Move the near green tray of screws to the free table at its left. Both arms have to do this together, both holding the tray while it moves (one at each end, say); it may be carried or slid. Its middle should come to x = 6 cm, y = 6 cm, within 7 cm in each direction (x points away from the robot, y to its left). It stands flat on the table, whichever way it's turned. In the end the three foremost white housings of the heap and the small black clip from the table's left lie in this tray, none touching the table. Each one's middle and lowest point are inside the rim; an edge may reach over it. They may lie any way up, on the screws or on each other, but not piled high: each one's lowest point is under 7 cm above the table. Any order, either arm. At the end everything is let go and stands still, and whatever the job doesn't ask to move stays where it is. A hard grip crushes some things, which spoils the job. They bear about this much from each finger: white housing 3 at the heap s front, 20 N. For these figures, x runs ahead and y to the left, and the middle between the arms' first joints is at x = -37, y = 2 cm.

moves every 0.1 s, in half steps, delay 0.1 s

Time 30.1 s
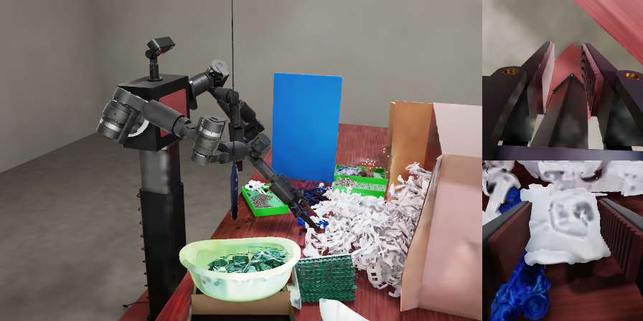C520 R573707632569567472462500407051e470619591 L500698756507598517538513408023e521658795

hold
hold
hold
R491482504
R483464506
R466436517
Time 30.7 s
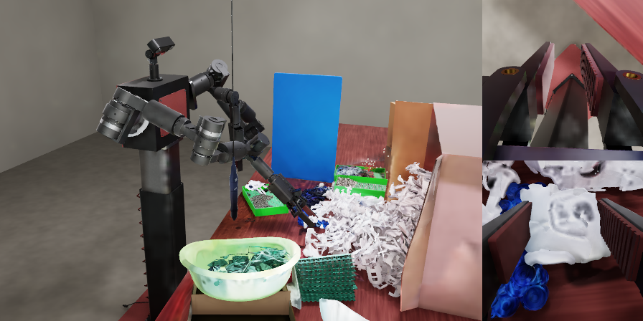C520 R570706633568568472463499407051e469617590 L500698756507598517538513408023e521658795

R452414526500496500490
R445416553500486500490
R441424569499480498490e496484484
R439446589501472497490e496498491
R441462605504466499490
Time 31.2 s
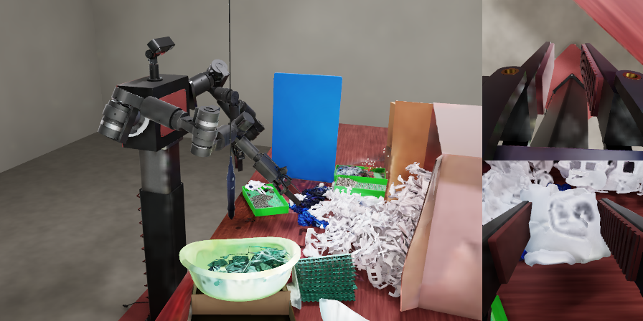C520 R556686649571568483476500403051e470610588 L500698756507598517538513408023e521658795

R439478606500466500490
R436486609499466498490
R432494609500466500490
R429498606500466500490
R426506605502468499490
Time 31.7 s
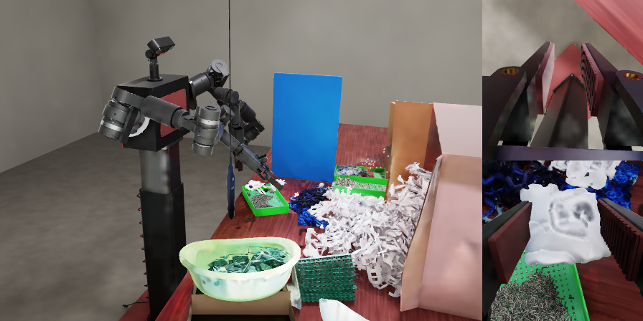C520 R538684675573568504507499400051e471611591 L500698756507598517538513408023e521658795

R424516604502468499490
R436534586500474500490
R449550568500480500490e501544532
R467566542500488500490
R482576522
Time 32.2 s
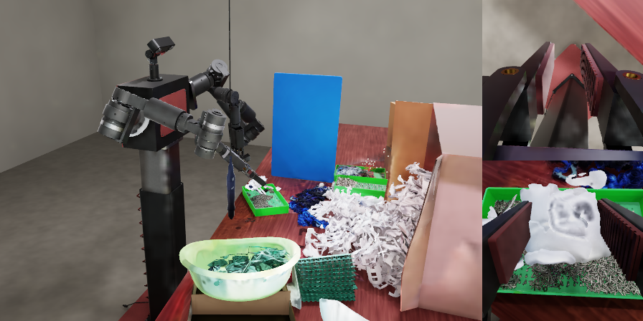C520 R523693696571568520528499404051e472617597 L500698756507598517538513408023e521658795

R492560507
R496538501
R500516500500498500514
R501502502500498500512
R503500501502500499511
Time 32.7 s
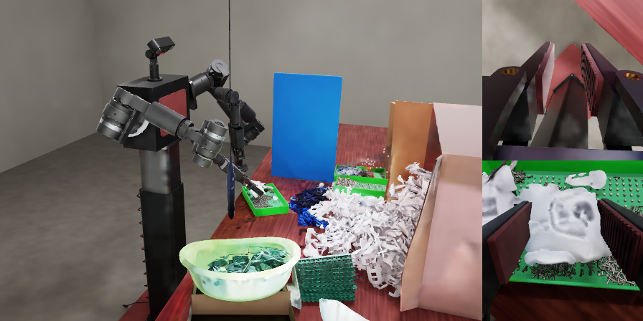C520 R522702697570568521529500404058e471624598 L500698756507598517538513408023e521658795

R503498501502500499505
hold
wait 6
R494484496
R487466494
R492446484500502500500
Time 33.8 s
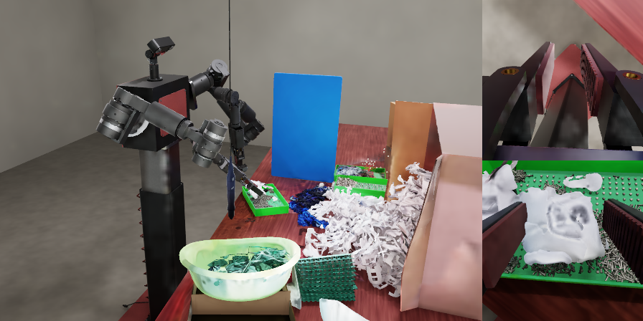C520 R520698696570568521529500404060e471621597 L500698756507598517538513408023e521658795

R499434475500504500500
R528444462499510498500
R554460452500518500500e506456487
R581476442499528503507e506472500
R601486439498534501507
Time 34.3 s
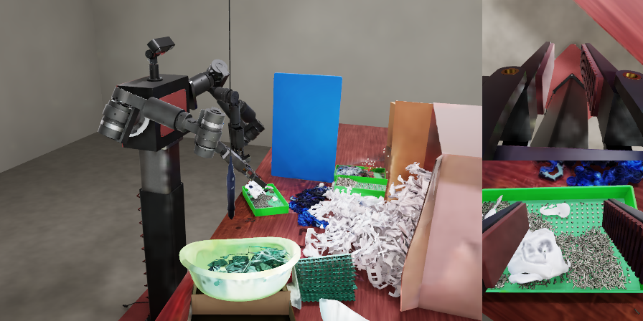C520 R533688684572569509513500401063e473614596 L500698756507598517538513408023e521658795

R606498441500540500510
R604504442501540502507
R605510443501540504508
R604514442501540502506e506536549
R592528448501532502506e502544544
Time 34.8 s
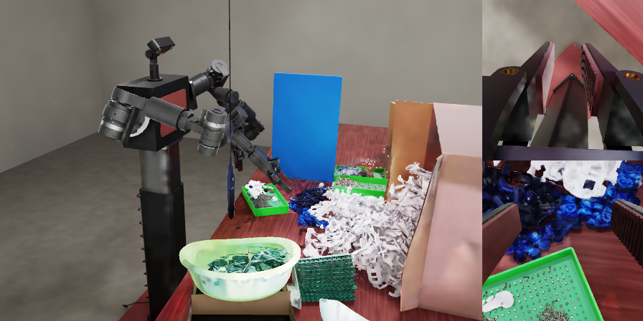C520 R559688669571569485480500402073e474616602 L500698756507598517538513408023e521658795

R580542453501524502500
R557540464501514502500
R534534483
R516520492
R503506497
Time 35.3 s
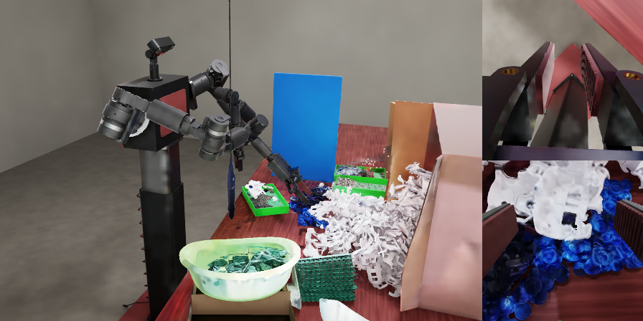C520 R572697661567570478469500405076e474622609 L500698756507598517538513408023e521658795

hold
hold
R512514498
R526528495
R537542490
R544550488
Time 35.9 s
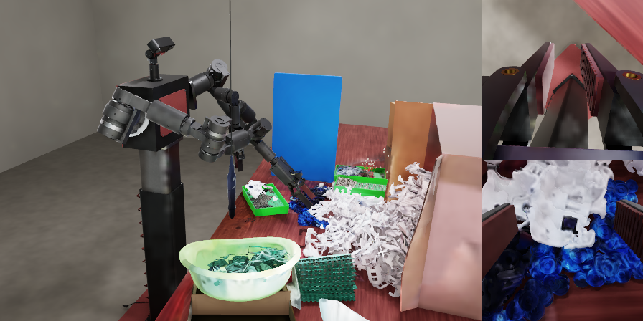C520 R579703660568570478469500405076e474624611 L500698756507598517538513408023e521658795

R534540489
R522528492
R511514496500498500495
R502504499500498500495
R500502500500500500495
